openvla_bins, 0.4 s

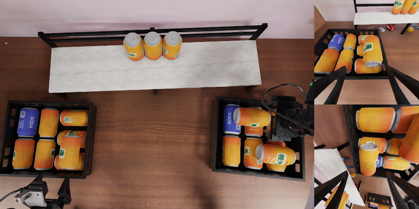R 360 41 664, -10 2 99, -8 100 -3, 86. L -337 240 671, 5 -73 68, 100 3 -4, 88. Camera 849, -1 -19 -98

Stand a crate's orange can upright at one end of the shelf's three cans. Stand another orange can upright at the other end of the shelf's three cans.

129 128 137 128 128 128 234 128 125 131 128 128 128 236
